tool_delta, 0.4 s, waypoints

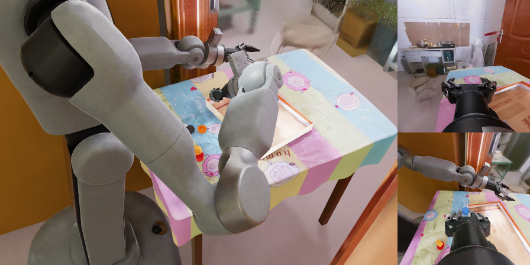R 50 755 849, -31 70 64, 90 0 44, 28. L 244 794 1094, 93 27 25, 26 0 -97, 102. Camera 896, 0 74 67, 100 0 0

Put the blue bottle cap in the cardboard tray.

R471591544497499503489
